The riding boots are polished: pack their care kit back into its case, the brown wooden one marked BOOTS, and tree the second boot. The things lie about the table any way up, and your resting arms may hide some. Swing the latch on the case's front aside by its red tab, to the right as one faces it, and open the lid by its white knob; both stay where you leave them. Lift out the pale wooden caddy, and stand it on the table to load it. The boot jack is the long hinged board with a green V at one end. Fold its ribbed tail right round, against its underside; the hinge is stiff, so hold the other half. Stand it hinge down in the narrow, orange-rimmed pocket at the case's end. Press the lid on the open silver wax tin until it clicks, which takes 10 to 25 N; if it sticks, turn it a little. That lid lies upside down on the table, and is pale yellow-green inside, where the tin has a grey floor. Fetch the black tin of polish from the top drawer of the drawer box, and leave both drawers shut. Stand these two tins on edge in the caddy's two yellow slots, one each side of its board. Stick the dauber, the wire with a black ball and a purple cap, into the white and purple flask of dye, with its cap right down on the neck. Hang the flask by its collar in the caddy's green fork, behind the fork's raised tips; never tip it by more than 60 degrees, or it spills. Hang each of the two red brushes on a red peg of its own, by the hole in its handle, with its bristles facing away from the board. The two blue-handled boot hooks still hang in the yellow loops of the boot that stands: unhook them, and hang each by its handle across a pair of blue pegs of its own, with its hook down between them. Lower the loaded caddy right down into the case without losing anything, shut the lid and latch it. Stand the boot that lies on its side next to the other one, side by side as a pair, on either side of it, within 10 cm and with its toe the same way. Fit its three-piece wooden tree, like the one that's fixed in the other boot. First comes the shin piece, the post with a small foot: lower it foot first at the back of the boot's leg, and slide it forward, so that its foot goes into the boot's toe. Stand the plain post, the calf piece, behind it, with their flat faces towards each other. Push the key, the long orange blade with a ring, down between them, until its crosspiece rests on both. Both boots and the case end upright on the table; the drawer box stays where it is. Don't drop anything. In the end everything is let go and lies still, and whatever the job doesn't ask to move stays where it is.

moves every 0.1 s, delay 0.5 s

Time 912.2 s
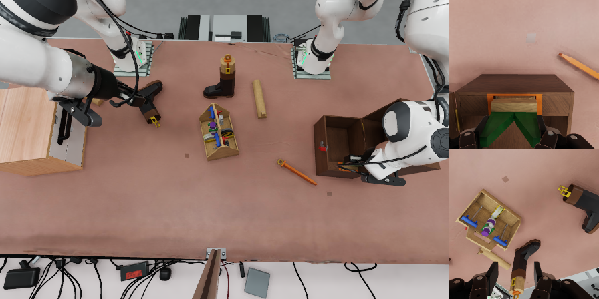C571 R435634338532589533421505561049e371572426 L630699301502599511401501510063e625583403

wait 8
L500489500
L500480500
L500470501
L500464503
L500462504
L500462504
L486469508
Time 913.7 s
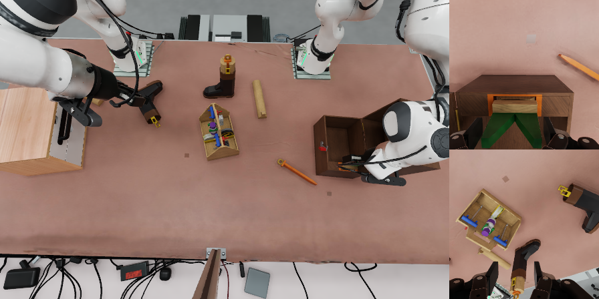C571 R435634338532589533421505561049e371572426 L630698301502599511400501510077e625582403

L473476512501499499500
L461485516
L454491519501498499500
L453495522
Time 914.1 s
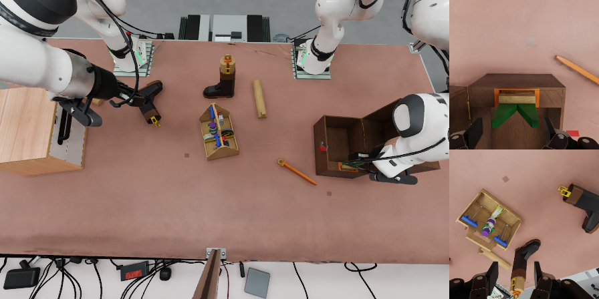C571 R435634338532589533421505561049e371572426 L630690300502599510400501510077e625580406

L468498520
L469497520501498500500
L468496520
L462494521500497500500
